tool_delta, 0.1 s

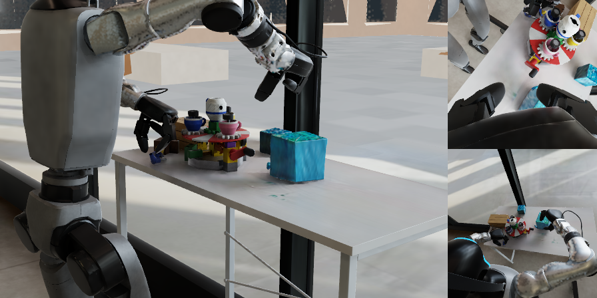R 85 173 1268, -46 77 44, 36 -29 89, 39, tips -27 54 126, -27 100 119, -53 38 50. L -164 336 1438, -20 93 -31, 89 3 -46, 25, tips 21 66 121, 23 96 124, 50 39 48. Camera 372, 0 22 97, 100 -1 0

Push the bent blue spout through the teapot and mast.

R500500500500500500505t500500500m500500500 L506499510501500500507t500501500i500499500
